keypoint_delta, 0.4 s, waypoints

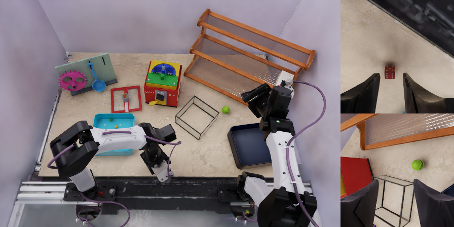R 328 747 483, 5 51 86, 68 61 -41, 52. L -51 932 284, 15 97 -21, -84 2 -54, 35. Camera 963, 2 88 48, 100 -2 0

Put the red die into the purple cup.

R500500500497497502503503498 L501509501501500503493501498
